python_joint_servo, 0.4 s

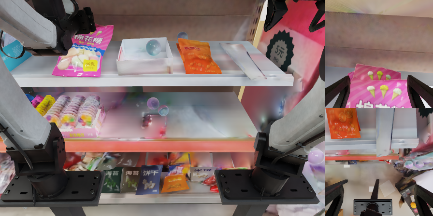R joints -22 63 92 -92 -10 -18, 190 -284 494, 48 1 -88, -1 -100 -2, 98. L joints 4 80 40 42 2 -4, 440 264 460, 100 3 4, 3 -100 7, 80. Camera -249 2 598, 80 -2 -60, -1 -100 1
right.servo_j([-0.376, 1.100, 1.606, -1.614, -0.183, -0.319])
right.gripper.move(0.098)
left.servo_j([0.072, 1.393, 0.693, 0.739, 0.040, -0.076])
left.gripper.move(0.080)

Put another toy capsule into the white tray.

left.servo_j([0.246, 1.454, 0.705, 0.770, 0.204, -0.125])
